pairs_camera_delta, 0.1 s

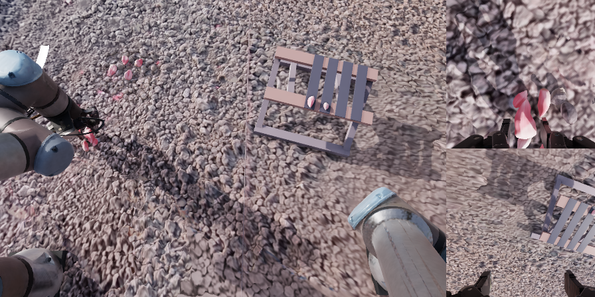R 519 -190 445, -5 -14 99, -100 4 -4, 87. L -412 -49 797, -1 35 94, -88 44 -18, 39. Camera 764, 1 -34 -94

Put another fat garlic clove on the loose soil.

R: grip=+1 | L: position x=+0 y=+1 z=+2 rotation rx=-0.1 ry=+0.0 rz=+0.1 grip=-39
